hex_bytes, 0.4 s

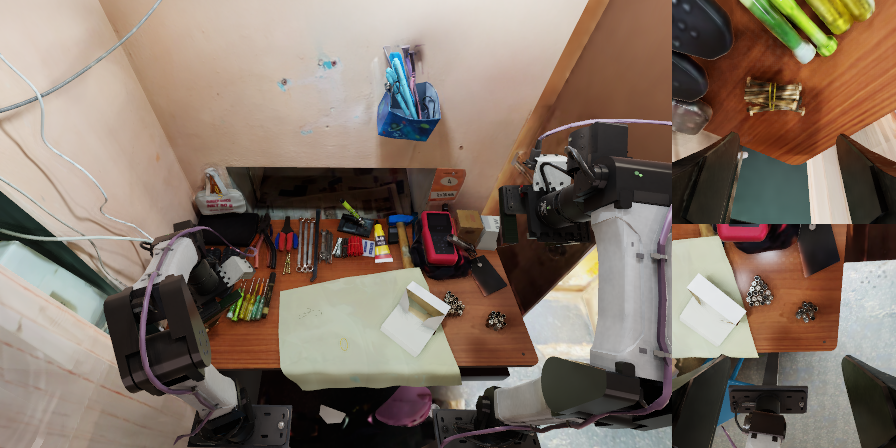R 352 501 372, 0 87 50, 100 0 -1, 87. L -331 750 349, 4 100 3, 62 0 -79, 76. Camera 824, -1 77 64, 100 1 0

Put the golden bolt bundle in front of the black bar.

8008008008008008000007F47F88A17FA7F87FB1CE
